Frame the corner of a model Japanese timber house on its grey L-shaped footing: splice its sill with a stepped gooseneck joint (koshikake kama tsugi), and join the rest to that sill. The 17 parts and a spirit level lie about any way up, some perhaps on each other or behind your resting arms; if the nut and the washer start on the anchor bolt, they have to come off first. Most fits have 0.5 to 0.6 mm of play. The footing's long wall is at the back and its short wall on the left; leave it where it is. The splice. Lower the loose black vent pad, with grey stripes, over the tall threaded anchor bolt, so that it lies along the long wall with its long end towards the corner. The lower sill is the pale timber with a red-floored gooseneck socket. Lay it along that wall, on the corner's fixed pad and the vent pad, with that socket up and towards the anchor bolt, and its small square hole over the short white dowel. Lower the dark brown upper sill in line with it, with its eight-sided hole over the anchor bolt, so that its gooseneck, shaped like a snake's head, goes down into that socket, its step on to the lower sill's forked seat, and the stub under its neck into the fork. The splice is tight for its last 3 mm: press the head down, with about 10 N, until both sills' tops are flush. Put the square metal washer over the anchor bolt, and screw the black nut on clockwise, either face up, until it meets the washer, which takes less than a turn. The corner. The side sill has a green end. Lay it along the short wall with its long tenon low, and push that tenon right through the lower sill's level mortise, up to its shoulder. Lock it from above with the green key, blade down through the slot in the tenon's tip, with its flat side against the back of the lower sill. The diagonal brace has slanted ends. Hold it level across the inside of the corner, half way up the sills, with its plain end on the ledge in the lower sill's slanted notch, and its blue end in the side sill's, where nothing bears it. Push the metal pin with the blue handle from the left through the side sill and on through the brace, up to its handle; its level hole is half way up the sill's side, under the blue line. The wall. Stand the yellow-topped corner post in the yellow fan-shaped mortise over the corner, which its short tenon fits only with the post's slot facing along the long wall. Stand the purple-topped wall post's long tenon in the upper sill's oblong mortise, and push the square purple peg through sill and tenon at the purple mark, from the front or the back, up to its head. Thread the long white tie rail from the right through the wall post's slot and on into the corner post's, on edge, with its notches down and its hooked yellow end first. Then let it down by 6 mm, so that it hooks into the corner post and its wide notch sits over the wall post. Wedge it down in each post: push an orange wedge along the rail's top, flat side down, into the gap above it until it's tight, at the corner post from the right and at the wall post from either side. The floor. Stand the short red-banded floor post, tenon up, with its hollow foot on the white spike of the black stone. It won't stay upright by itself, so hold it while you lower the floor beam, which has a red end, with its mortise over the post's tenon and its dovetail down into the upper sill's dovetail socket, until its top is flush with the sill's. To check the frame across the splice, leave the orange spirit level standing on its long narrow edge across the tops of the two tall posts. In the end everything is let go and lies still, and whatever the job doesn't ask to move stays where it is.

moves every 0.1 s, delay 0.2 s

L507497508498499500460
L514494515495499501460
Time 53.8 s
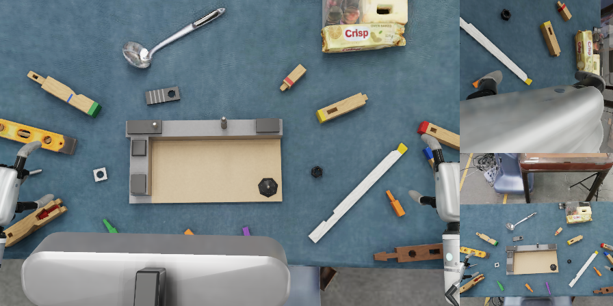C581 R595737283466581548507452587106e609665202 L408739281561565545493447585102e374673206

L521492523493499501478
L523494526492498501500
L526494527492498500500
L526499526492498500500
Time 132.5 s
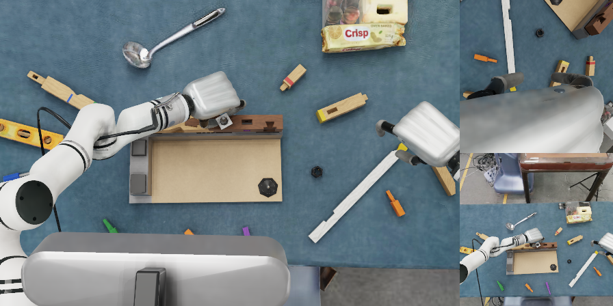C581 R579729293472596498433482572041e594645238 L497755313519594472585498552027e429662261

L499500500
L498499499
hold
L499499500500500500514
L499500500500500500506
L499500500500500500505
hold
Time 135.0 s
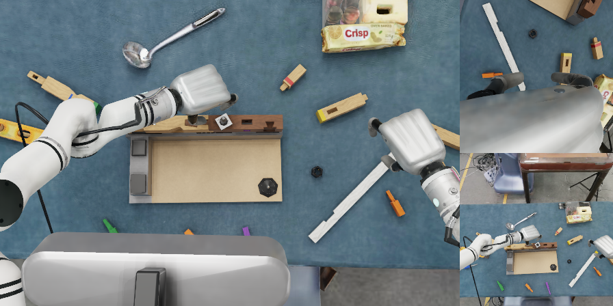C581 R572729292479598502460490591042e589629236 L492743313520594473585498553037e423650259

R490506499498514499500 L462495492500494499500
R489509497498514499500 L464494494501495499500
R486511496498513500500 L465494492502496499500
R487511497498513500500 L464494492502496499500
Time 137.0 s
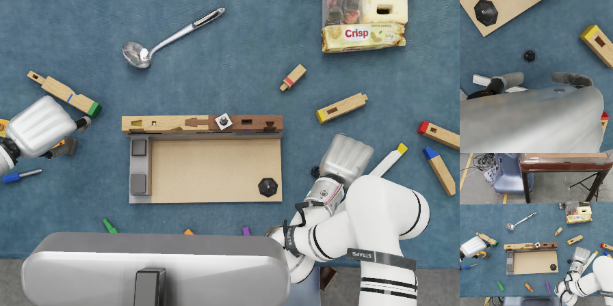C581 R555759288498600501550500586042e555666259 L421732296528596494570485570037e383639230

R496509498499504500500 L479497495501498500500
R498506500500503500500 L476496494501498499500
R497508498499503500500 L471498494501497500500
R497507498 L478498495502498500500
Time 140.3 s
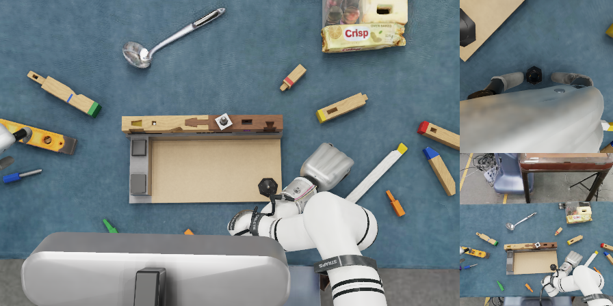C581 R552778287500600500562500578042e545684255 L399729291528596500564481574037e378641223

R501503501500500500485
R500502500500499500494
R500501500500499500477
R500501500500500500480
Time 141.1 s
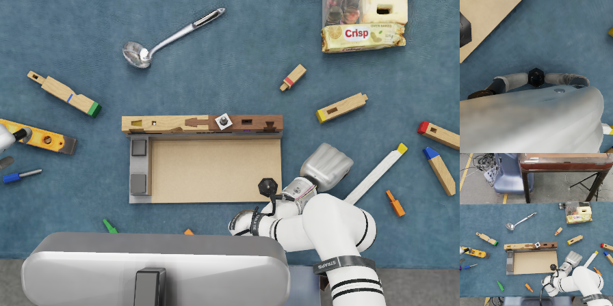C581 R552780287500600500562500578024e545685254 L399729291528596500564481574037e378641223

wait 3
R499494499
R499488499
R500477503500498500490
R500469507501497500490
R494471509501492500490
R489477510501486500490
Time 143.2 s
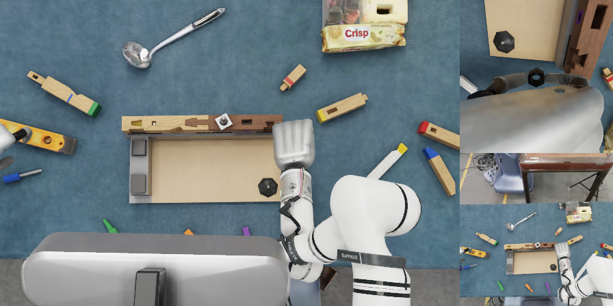C581 R530758295500600499486501599024e552660260 L399729291528596500564481574037e378641223

R485484513501480500490
R485485512501480499490
R485485513501481499490
R485484514502481500490
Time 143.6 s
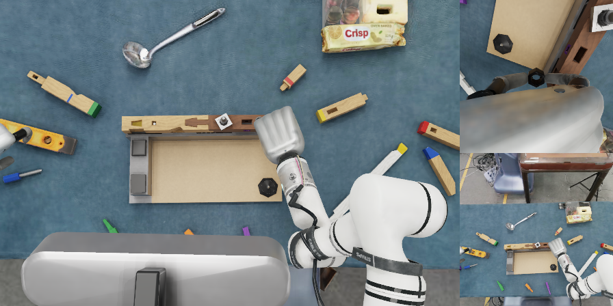C581 R522752299500600498455501590024e557650260 L399729291528596500564481574037e378641223

R486484515502481500490
R487485515502481499490
R487484515502481499490
R486484514502481499490
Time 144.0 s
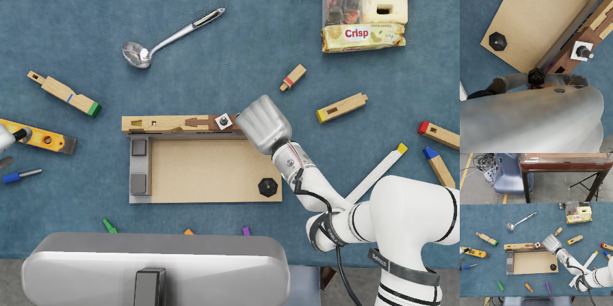C581 R515748302499600498435501576024e560644258 L399729291528596500564481574038e378641223

R486484515502480499490
R486484516502480499490
R488487517503480498490
R489491516504482498490
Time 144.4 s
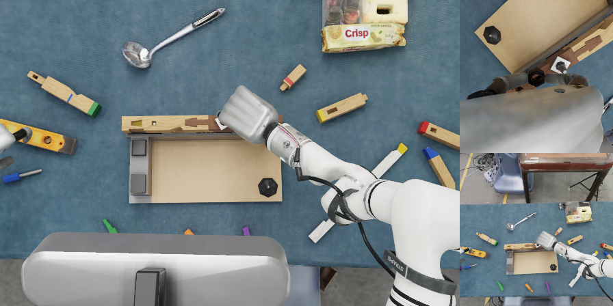C581 R507743305498600497416500555024e564641256 L399729291528596500564481574038e378641223

R493497511504487498490
R492501506502489499490
R492503506501490500490
R492502506502491499490
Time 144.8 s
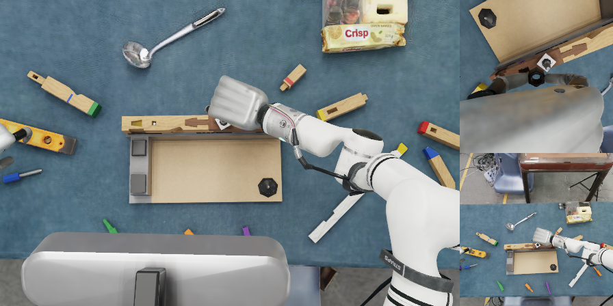C581 R503741309500600499407500536024e563642257 L399729291528596500564481574038e378641223

R493502504501492499490
R494501503501493500490
R495502504501494500490
R495502503500495500490
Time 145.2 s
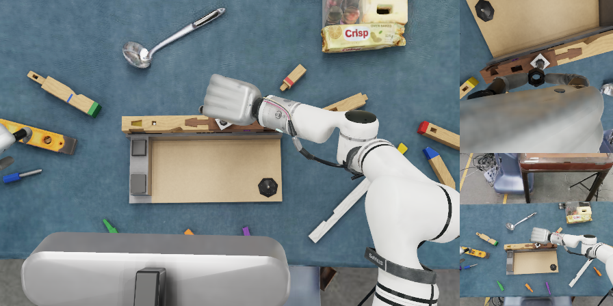C581 R500742311500600499403500525024e559646259 L399729291528596500564481574038e378641223

R496501503501495500490
R497501502501496500490
R498500501
hold
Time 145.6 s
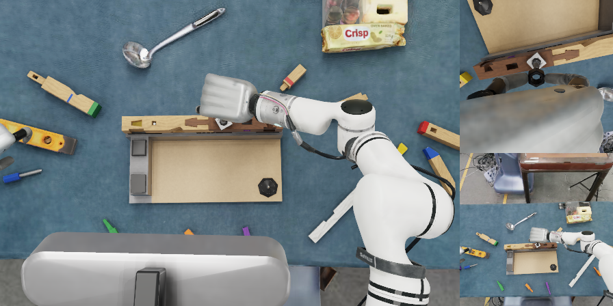C581 R498742312500600500402500519024e556649260 L399729291528596500564481574038e378641223

hold
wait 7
R500502498499499501490
R500503497498499501490
R501505496497499501490
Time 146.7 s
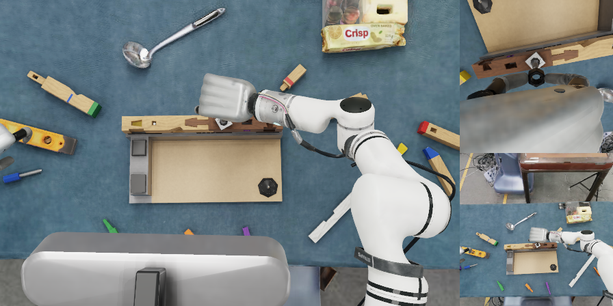C581 R497742312499600499402499517023e556650260 L399729291528596500564481574038e378641223

R501504495497499501490
R501505497
R501505499
R501507500
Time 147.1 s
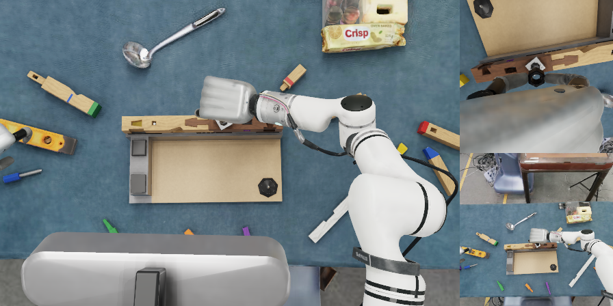C581 R498744310498600496401499516023e555652260 L399729291528596500564481574038e378641223

R500508500
R500507499
R501507499
R501508500
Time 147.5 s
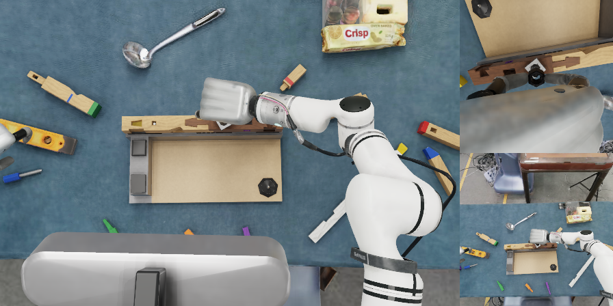C581 R498746310498600496401499516023e555654260 L399729291528596500564481574038e378641223

R500505500
R500504500
R500504501
R500505500
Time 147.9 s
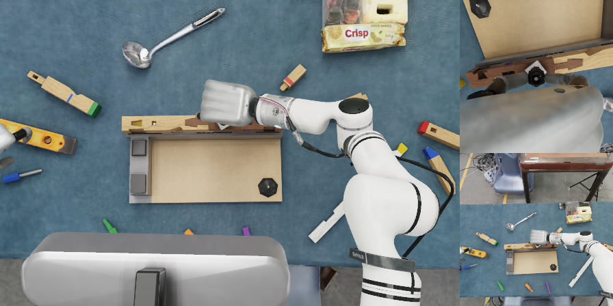C581 R498748310498600496401499516023e555656260 L399729291528596500564481574038e378641223

R500500500
hold
R501499500
hold
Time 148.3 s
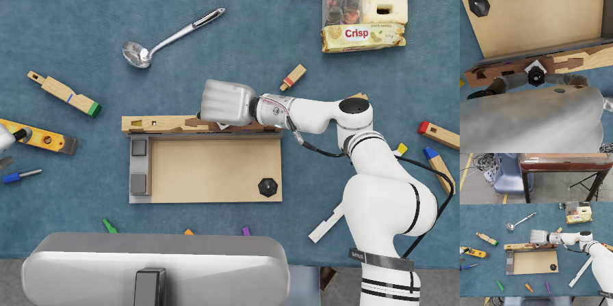C581 R498749310498600496401499516023e555657260 L399729291528596500564481574038e378641223

R502498499
R502497499
R502497501
R502497501
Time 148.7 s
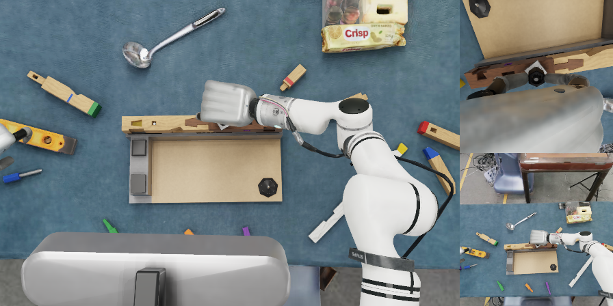C581 R498749310498600496401499516023e555657260 L399729291528596500564481574038e378641223

R502497504502500499490
R502497507504500498490
R502497509505500498490
R502497508503502499490
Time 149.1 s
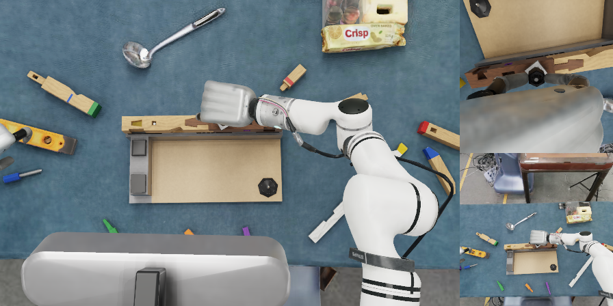C581 R498749310500600498401500515023e555656260 L399729291528596500564481574038e378641223

R500500500500500500490
R500500500
hold
hold
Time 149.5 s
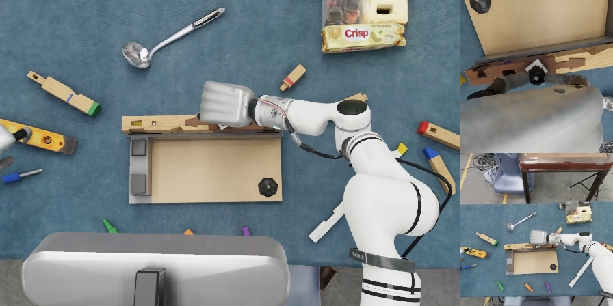C581 R498749310501600499401501515022e555656260 L399729291528596500564481574038e378641223

hold
hold
R500500501501504500490
R500500502501507500490
R500500503500512500490
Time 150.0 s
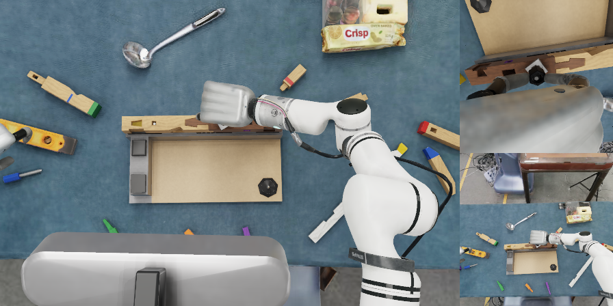C581 R498749310500600500401500515022e555656260 L399729291528596500564481574038e378641223

R500500504500515500490
R501500504499516500490
R502500503499516499490
R502500502499516499490
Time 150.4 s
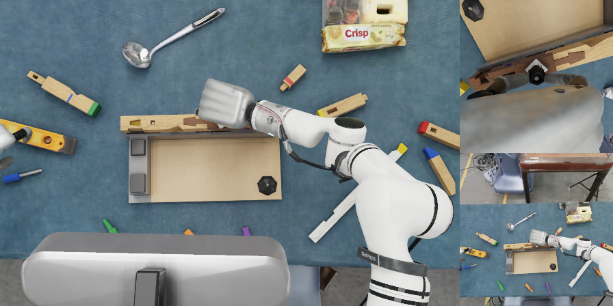C581 R497749311500600501405500530022e558652260 L399729291528596500564481574038e378641223

R503500500498517500490
R504500499498517501490
R504500499497517501490
R504500500498517501490
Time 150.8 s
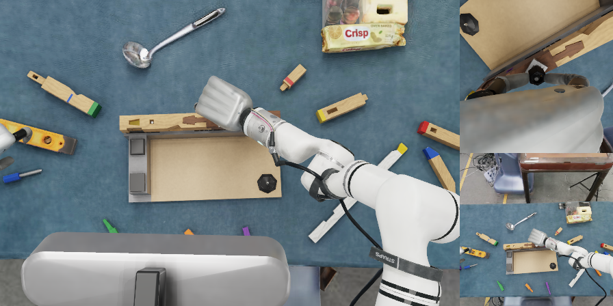C581 R497749312501600502413500549022e563652259 L399729291528596500564481574038e378641223

R500500500500500500490
R500500500500500500490
R502499500
hold
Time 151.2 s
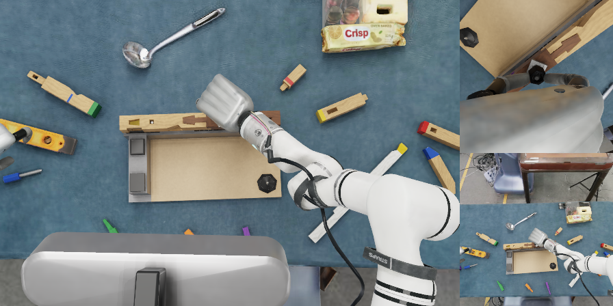C581 R497749312500600501419499559021e560650259 L399729291528596500564481574038e378641223

R503499499
R505500498499500499490
R504500499
R504500499499501499490
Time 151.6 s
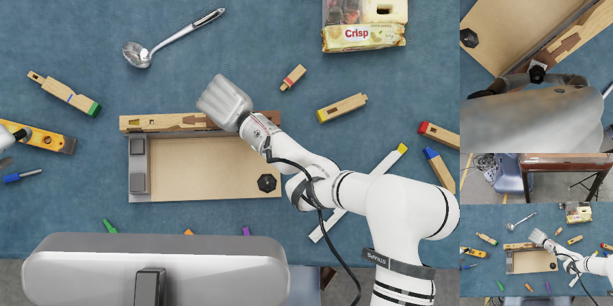C581 R497749312500600501421499561020e559650259 L399729291528596500564481574038e378641223

R500500500500500500490
hold
R500500500500500500494
R500500500500500500494
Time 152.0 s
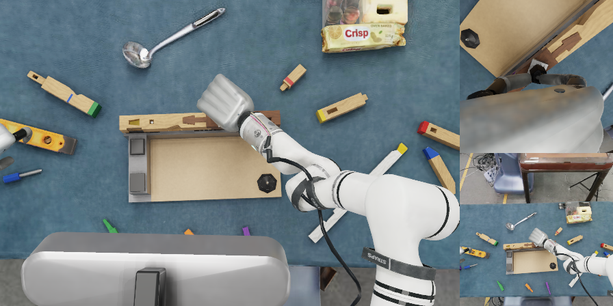C581 R497749312500600500421500561011e559649259 L399729291528596500564481574038e378641223

R500500500500500500494
R500500500500503500494
R501500499500506500494
R501500499499511500494
R500500500500500500494
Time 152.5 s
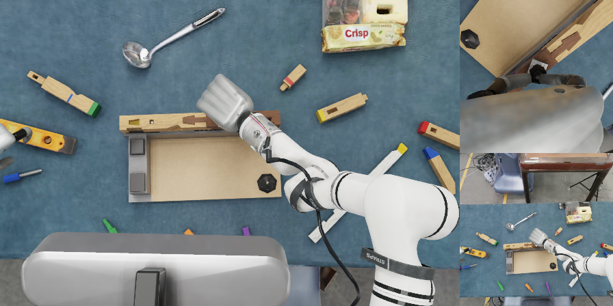C581 R497749312500600500422500563011e558649259 L399729291528596500564481574038e378641223

R500500500500500500494
R501499499
hold
hold
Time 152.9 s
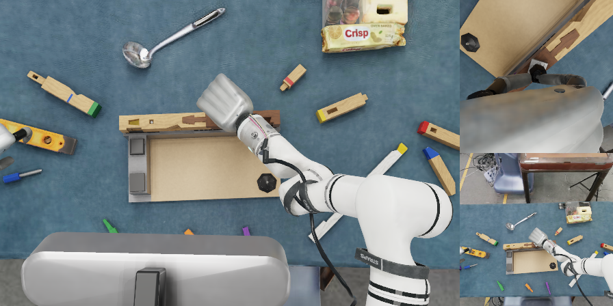C581 R497749312500600501425500567010e556649260 L399729291528596500564481574038e378641223

R502501499500500500528
R502500500500500500528
R501501499499500499519
R500499500500500500506
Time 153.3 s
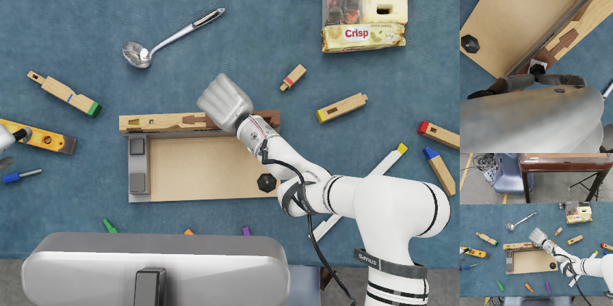C581 R498749312500600500426500567020e555648260 L399729291528596500564481574038e378641223

hold
R501499501
hold
R502498500500500500518
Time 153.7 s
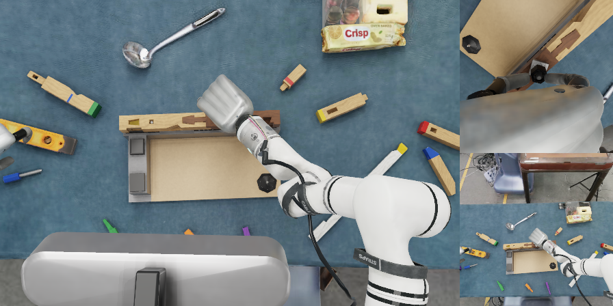C581 R497749312500600500426500567022e556648260 L399729291528596500564481574038e378641223

R503497499499500499518
R502492500499500499510
R500486500
R500486501
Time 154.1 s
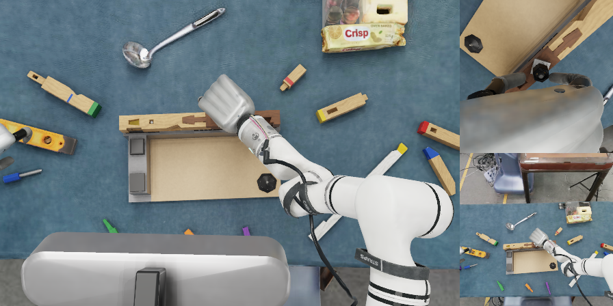C581 R498748311501600499426501567036e556647259 L399729291528596500564481574038e378641223

R499490500
R499494500
R499496500
R499497500
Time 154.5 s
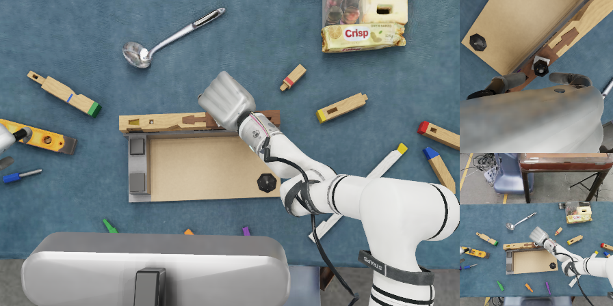C581 R498743311501600499426501567036e556643259 L399729291528596500564481574038e378641223

R499498500
hold
hold
hold
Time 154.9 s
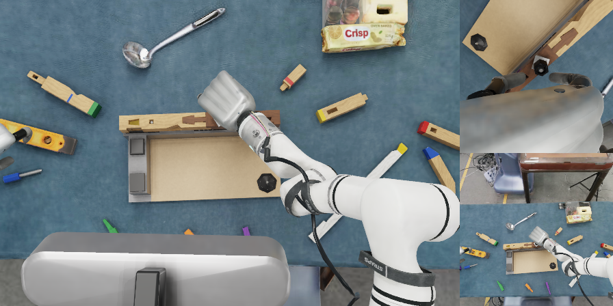C581 R498743311501600499426501567036e557643258 L399729291528596500564481574038e378641223

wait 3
R499500501500497501500
R499501501500494501500
R501501504501489500500
R500501504501485499500
R502502506501484499500
R501501506502486499500
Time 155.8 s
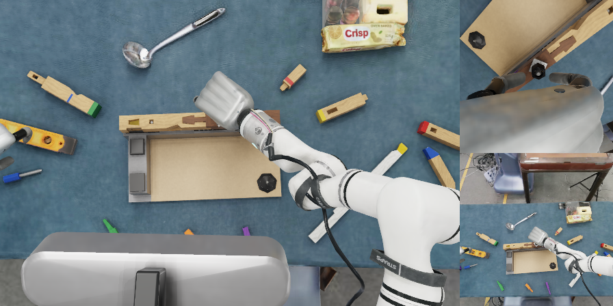C581 R497743311499600499418500558036e562645258 L399729291528596500564481574038e378641223

R503505504502489498500
R502506503502487497500
R500506502502483497500
R498505500502486498500
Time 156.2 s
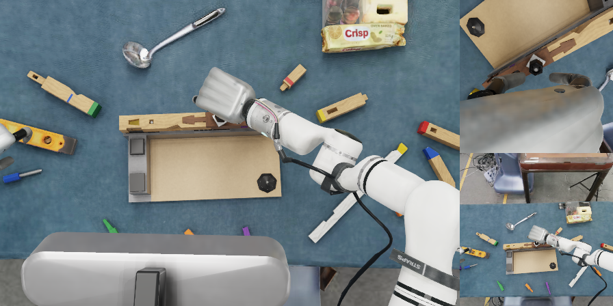C581 R497742313498600498410499544036e569651256 L399729291528596500564481574038e378641223

R499505499501491499500
R498505498500495500500
R498504498500496499500
R498504497
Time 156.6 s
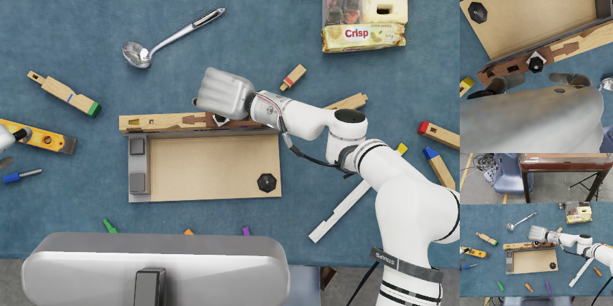C581 R497743314500600500405500530036e562649258 L399729291528596500564481574038e378641223

R498504497
R498505496
R498505496
R499503498
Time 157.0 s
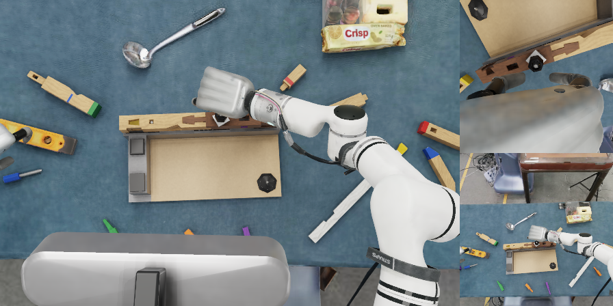C581 R497743314501600500404501528036e561650259 L399729291528596500564481574038e378641223

hold
hold
hold
hold
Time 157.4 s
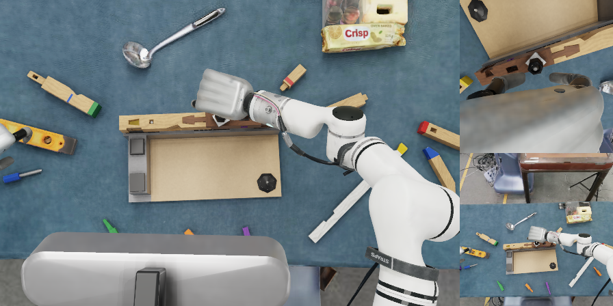C581 R497744314501600500404501528036e561650259 L399729291528596500564481574038e378641223

hold
R500503499500499500500
R501506498500498500500
R501508497
R501508498500498500500
R501507498
R501507499
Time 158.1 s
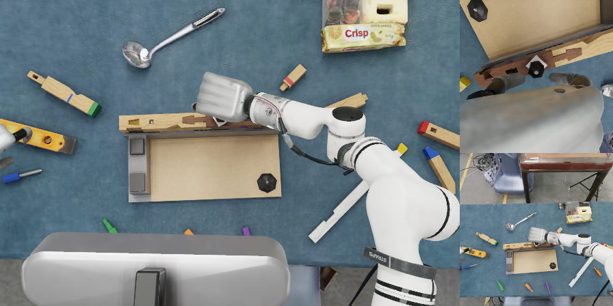C581 R497746313501600499403501525036e560652259 L399729291528596500564481574039e378641223

R501504499
hold
hold
hold
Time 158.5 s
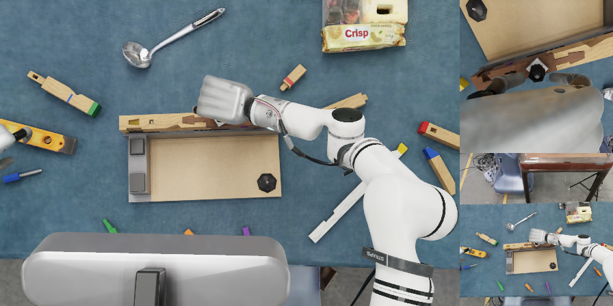C581 R497748312501600500403501525036e560654259 L399729291528596500564481574039e378641223

Re486496503
Re471492505
Re464494505
hold
R496497502
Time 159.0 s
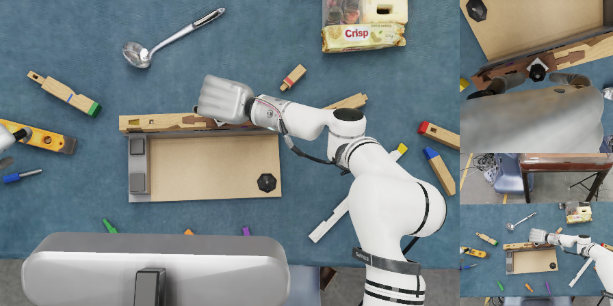C581 R497748312501600499403501526036e555652260 L399729291528596500564481574039e378641223

R494495502502497501500
R495495503502498501500
R497496502
R498497501
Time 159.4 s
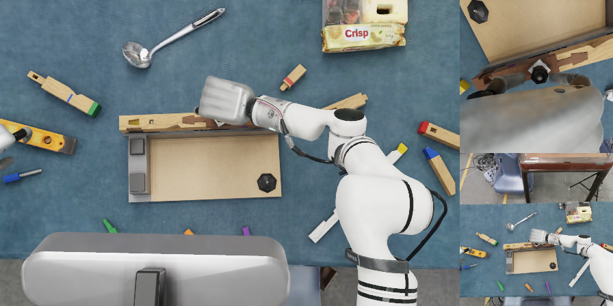C581 R497749312501600499403501525036e551652261 L399729291528596500564481574039e378641223

hold
hold
R500503501
R499506501
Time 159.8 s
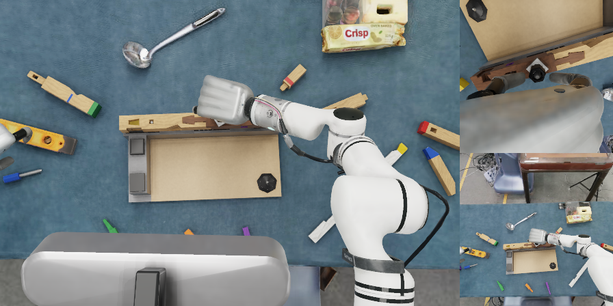C581 R497748312500600499403501525036e550652261 L399729291528596500564481574039e378641223

R500507501
R500507502
R501505502500500500491
R501503500500500500491
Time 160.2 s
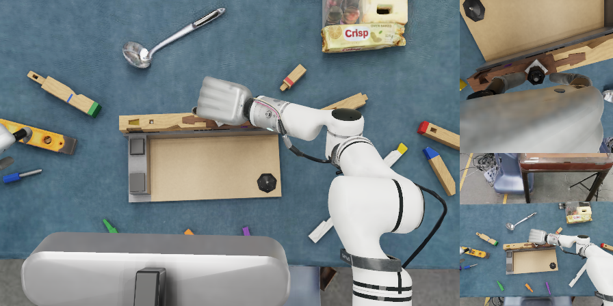C581 R496750312500600499403500524036e549654261 L399729291528596500564481574039e378641223

R501501500500500500488
R500501500500500500493
R500501500500500500476
R500501500500500500478
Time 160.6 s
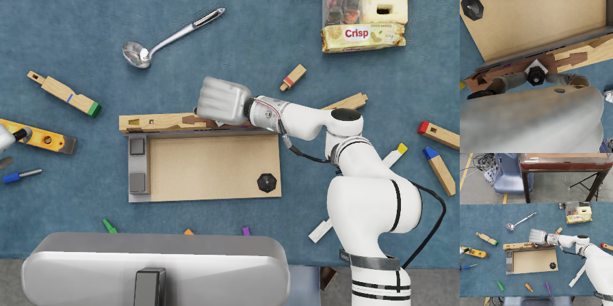C581 R497751313500600499403500524027e549655261 L399729291528596500564481574039e378641223

R500501500500500500480
R500501500500500500480
R500500500500500500480
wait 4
R500501500500502500490
R500501500500505499490
R500500500500510499490
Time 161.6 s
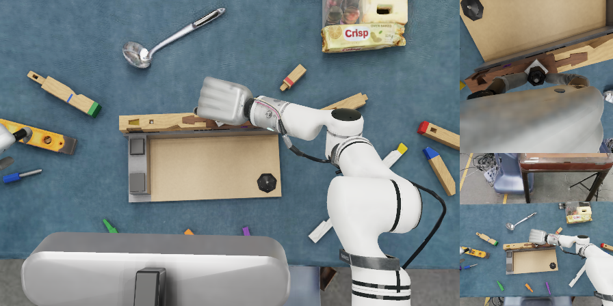C581 R497751313500600500403500524025e550655261 L399729291528596500564481574039e378641223

R500500499499512500490
R500499499498514501490
R499499499499515501490
R499499498499516501490
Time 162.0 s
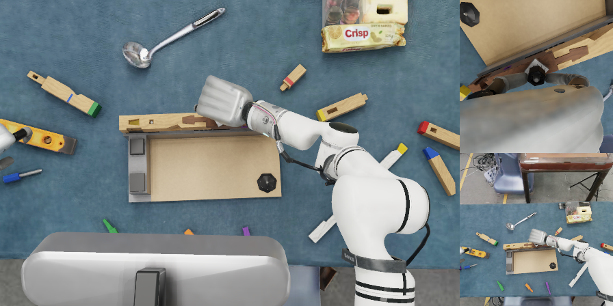C581 R497752313501600500407501537025e550652261 L399729291528596500564481574039e378641223

R499498498498516501490
R499498498498516501490
R498498499499515501490
R498499499499515501490
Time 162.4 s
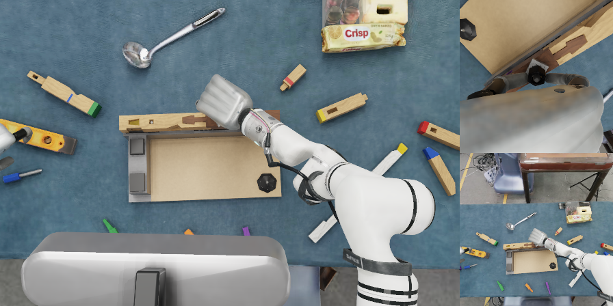C581 R497752313502600500417501555024e550649260 L399729291528596500564481574039e378641223

R498499499500515501490
R498499499500515501490
R498499500500515501490
R498499500500514501490
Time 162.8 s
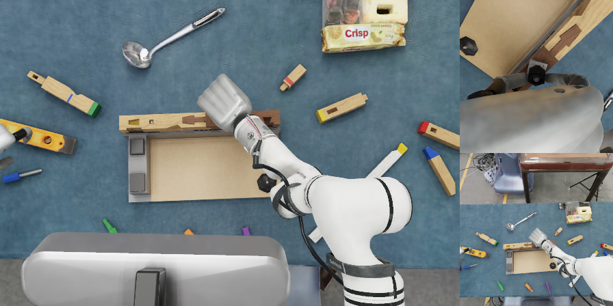C581 R497752313501600499431501572024e542647260 L399729291528596500564481574039e378641223

R498499500500514500490
R500500500500500500490
R500500500500500500490
R501499500
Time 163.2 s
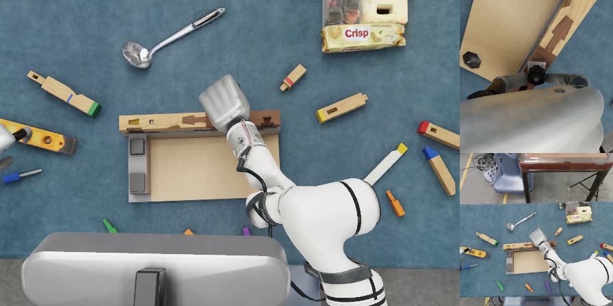C581 R498752313501600499443501582024e534646259 L399729291528596500564481574039e378641223

hold
hold
R500499500500503500490
R500499500500505500490
